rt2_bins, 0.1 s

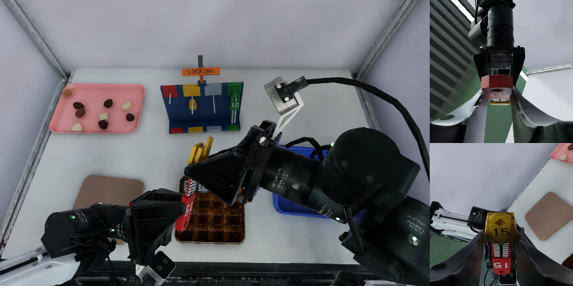R 178 -2 414, 46 89 -6, 62 -37 -70, 31. L 128 26 355, -16 -92 35, 62 -37 -69, 26. Camera 27 -23 737, 49 1 -87, 1 -100 0

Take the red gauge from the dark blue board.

0 128 128 128 128 128 128 176 128 128 128 128 128 128 255
